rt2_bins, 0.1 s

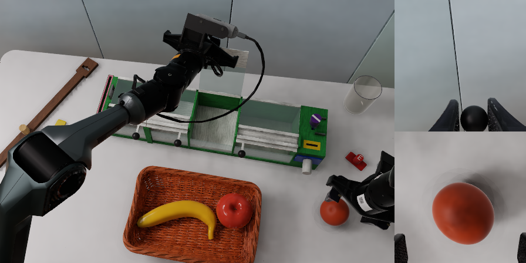R 266 -331 89, 4 17 -98, -38 -91 -17, 81. L 581 2 220, 87 -26 -42, -29 -96 -1, 18. Camera 20 -35 939, 41 5 -91, 12 -99 0

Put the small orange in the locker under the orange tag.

0 129 129 121 128 128 128 59 128 128 128 128 128 128 226
